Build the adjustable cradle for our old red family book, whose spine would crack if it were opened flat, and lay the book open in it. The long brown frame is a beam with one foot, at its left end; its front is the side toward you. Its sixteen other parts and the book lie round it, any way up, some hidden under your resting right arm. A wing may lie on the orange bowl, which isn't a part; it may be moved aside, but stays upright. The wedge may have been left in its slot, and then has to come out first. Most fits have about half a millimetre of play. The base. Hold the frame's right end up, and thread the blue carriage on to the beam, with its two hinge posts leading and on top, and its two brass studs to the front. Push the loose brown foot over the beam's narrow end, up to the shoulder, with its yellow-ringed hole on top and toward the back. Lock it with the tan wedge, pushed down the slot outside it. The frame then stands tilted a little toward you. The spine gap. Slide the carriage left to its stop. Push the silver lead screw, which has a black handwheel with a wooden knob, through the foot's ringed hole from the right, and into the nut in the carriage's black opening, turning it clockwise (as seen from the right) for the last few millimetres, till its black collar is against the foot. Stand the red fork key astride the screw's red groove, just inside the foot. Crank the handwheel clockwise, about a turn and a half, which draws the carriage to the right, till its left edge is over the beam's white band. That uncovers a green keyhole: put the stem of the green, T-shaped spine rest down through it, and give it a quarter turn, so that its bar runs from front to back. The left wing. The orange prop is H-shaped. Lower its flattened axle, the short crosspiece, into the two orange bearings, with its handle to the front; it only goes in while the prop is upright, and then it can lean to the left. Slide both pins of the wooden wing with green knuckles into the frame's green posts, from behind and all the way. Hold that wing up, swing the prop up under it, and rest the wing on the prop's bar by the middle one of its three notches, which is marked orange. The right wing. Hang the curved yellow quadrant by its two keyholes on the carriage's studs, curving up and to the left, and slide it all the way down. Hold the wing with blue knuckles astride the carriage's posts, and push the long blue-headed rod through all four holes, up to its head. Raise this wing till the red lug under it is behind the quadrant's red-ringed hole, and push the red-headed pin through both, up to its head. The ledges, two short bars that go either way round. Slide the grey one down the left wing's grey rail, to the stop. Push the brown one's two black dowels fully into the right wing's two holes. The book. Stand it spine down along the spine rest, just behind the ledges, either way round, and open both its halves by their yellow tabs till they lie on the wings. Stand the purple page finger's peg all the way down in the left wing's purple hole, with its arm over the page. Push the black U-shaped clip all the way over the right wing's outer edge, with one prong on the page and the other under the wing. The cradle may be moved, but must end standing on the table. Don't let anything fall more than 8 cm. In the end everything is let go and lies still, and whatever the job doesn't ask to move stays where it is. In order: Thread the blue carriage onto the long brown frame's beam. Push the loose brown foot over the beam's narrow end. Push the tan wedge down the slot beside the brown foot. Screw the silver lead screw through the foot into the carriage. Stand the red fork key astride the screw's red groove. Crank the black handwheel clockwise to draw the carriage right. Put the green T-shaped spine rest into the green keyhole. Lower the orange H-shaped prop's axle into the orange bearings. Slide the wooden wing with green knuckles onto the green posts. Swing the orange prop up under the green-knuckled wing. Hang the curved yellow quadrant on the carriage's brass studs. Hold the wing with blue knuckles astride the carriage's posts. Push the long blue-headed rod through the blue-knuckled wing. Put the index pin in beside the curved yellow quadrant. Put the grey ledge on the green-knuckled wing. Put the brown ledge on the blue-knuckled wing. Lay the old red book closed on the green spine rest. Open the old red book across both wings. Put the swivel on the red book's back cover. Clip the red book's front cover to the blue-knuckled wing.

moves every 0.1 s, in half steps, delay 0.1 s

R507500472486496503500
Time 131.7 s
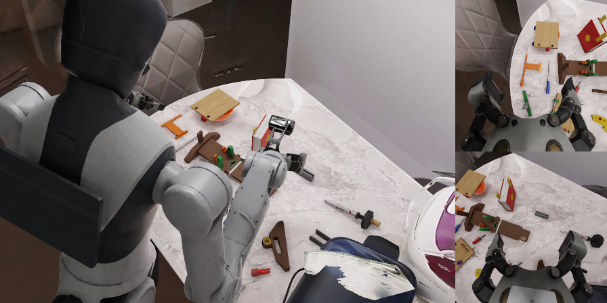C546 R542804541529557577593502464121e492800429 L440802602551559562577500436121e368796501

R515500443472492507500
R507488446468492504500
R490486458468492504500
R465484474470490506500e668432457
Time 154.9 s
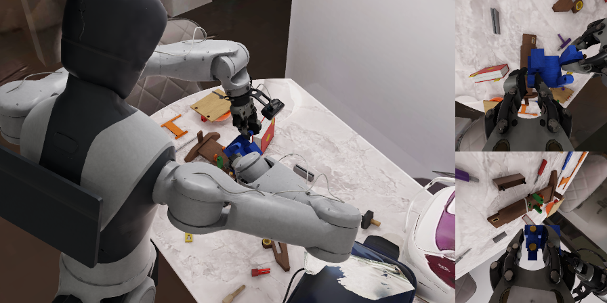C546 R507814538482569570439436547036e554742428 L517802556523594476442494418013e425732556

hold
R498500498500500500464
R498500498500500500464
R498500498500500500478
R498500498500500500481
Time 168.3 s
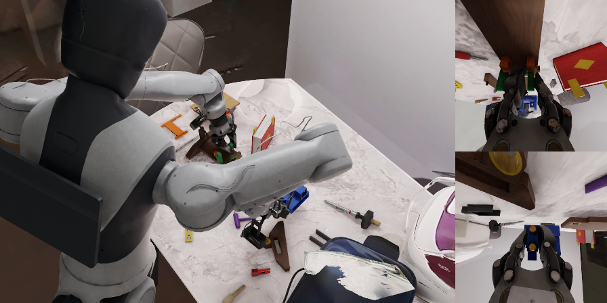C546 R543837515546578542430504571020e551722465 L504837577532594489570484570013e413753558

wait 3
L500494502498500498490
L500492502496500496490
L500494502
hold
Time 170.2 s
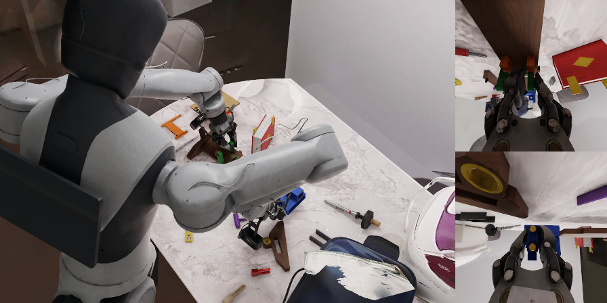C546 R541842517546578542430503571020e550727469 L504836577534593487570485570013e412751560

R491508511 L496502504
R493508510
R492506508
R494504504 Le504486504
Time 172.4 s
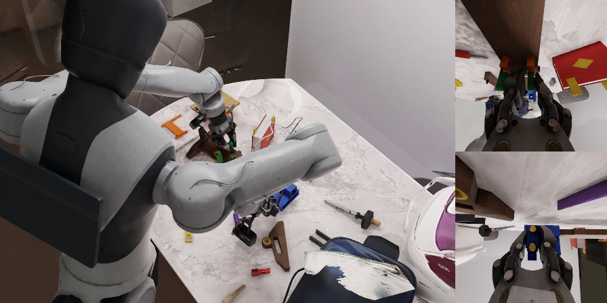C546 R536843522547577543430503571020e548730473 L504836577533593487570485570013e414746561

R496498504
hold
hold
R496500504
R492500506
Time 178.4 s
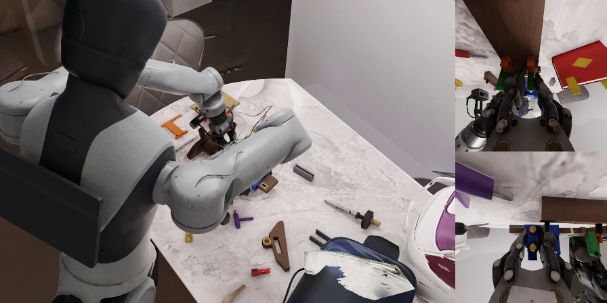C546 R517843543548575546428503569020e533736492 L504836577533593487570484570013e417739561

R487502515e481494517
R492500508 Le506488498
R494500506 Le508486498
R494500508
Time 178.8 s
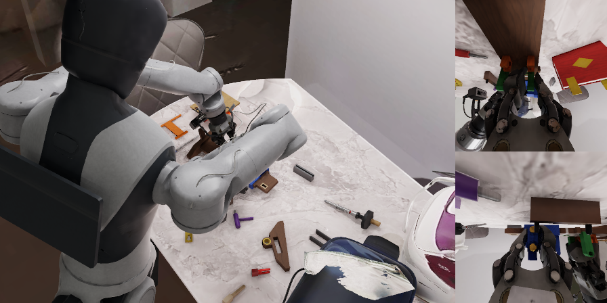C546 R515844545548575546428503569020e530736495 L504836577534593487570485570013e418738560

R491500513
R489500513
R491498511
R492498506e492494508
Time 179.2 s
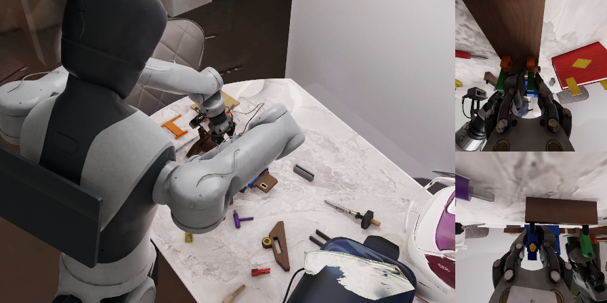C546 R514844546548575546428503570020e529736495 L504836578533593488570484570013e418738560

Re494494506
hold
hold
hold
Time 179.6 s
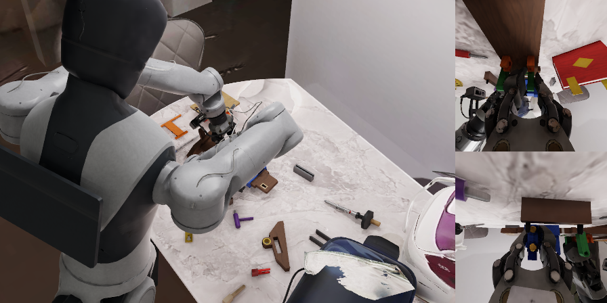C546 R513844546548575546428503569020e528735496 L504836577533593487570484570013e418738560

R493498510
R485498517
R487498515
R487500513
R487502513
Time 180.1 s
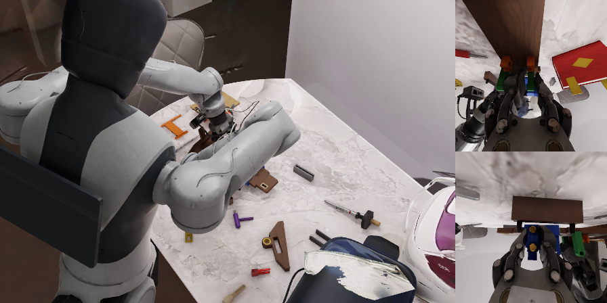C546 R511843548548575546428503569020e527736498 L504836577533593487570484570013e418738560

R487502513
R492500506
R492500506e488494509
R490502509e485494511
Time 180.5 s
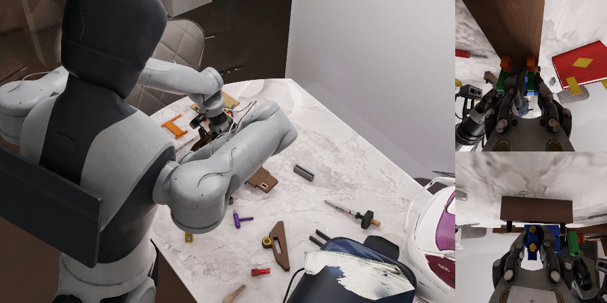C546 R509844550548575546428503569020e525736499 L504836577533593487570484570013e419737560

R491500511 Le506490498
R492500508 Le508488498
R496500504
R496500502
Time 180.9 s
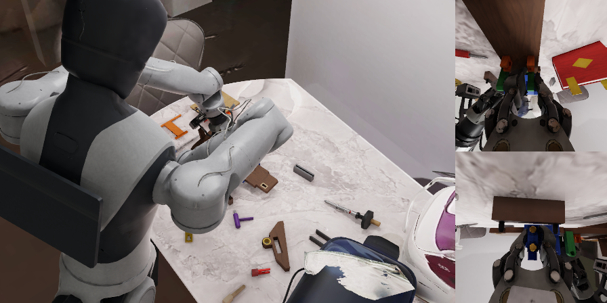C546 R508844552548575546428503569020e523736500 L504836577534593487570484570013e419736560

hold
hold
R498500502500500500517
R500500500500500500517
R500500500500500500513
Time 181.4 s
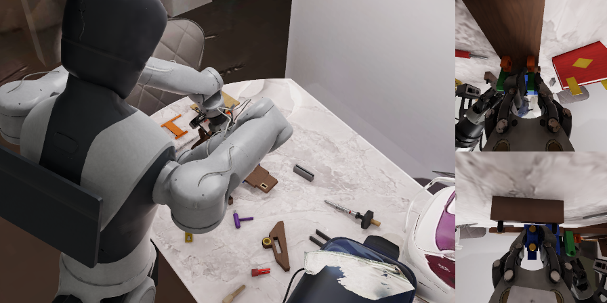C546 R507844552548575546428503569027e523736500 L504836577533593487570484570013e419736560

hold
hold
hold
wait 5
R491482486500500500511
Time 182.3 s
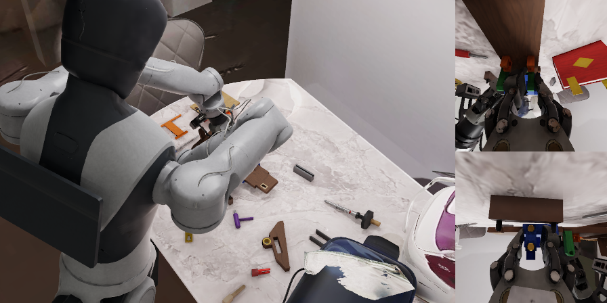C546 R507843552548575547428503569035e523735500 L504836577533593487570485570013e420736560

R479464477500500500511
R481444481500500502506
R493432484500502502500
R501432488
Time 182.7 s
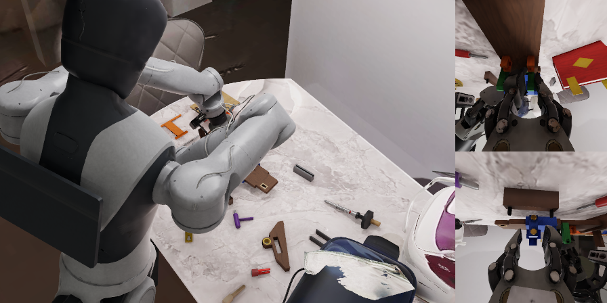C546 R505836548548575545429503570045e524731499 L504836577533593487570485570013e419736560

R510458467500510504500e511452489
R521482445498518506500e515466485
R529492434496518506500
R529496432498520508500
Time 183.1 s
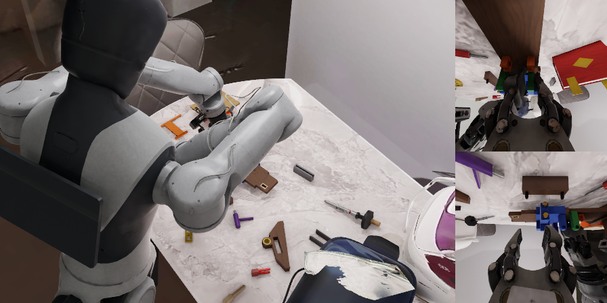C546 R507829539549577540435502576045e528723497 L504836577533593487570485570013e420736560

R528498430498520508500
R526500429496520506500e517478481 Le506490498
R526500429496522506500e511474485 Le508490498
R527498433496520506500
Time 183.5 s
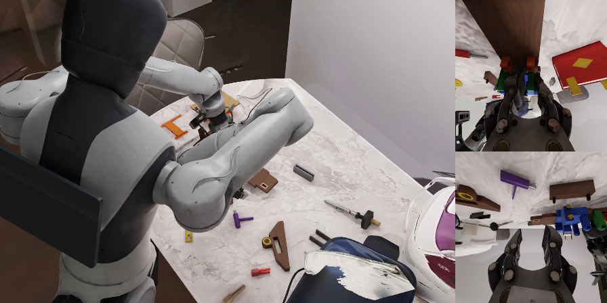C546 R512829525550580531447500585045e533721492 L504836577533593487570485570013e420736560

R528500430496522506500
R528500430498524506500
R526500431496524506500e513476479
R526498429496524506500e509470482
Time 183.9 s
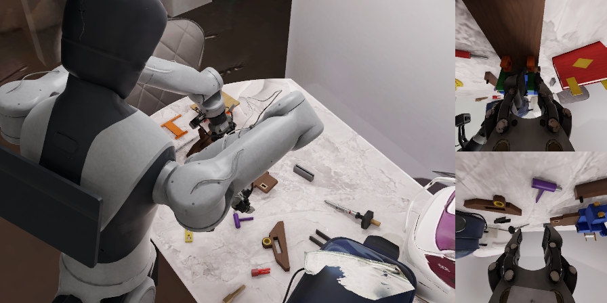C546 R517829510551584521462500593045e538719486 L504836577533593487570485570013e420735559

R529500434498522504500
R526508431496522506500
R524512431494524506500
R516530459498514504500e502506500
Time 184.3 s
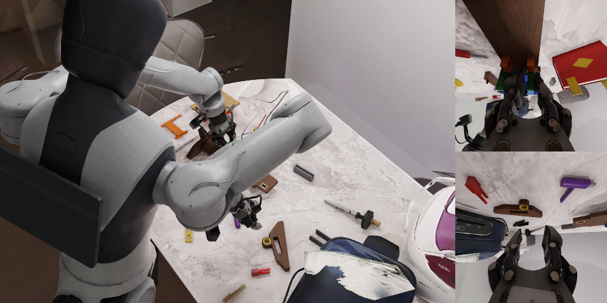C546 R523830496550586511478501597045e541716482 L504836577533593487570484570013e420735559

R507542486e485518525
R504542496
R502536496
R500532496498502500500
